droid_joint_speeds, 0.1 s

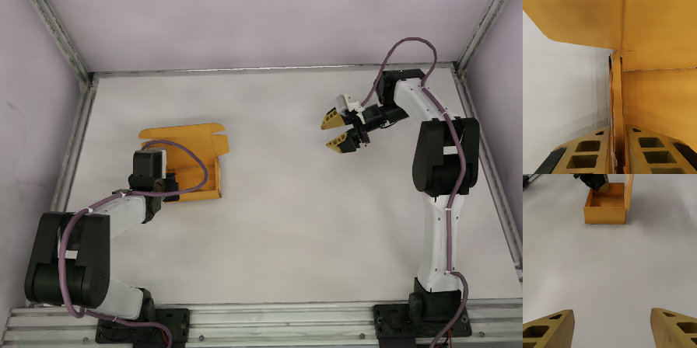R joints 3 135 112 -78 -66 -102, 417 -128 124, -13 91 -40, 99 14 -2, 49. L joints -5 86 33 1 -7 -7, 345 293 32, 62 7 -79, 8 -100 -2, 6. Camera -141 21 943, 49 2 -87, -1 -100 -3

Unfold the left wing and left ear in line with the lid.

[0.00, 0.00, 0.00, 0.00, 0.00, 0.00, 0.47, 0.12, 0.02, -0.05, 0.11, 0.05, 0.07, 0.96]
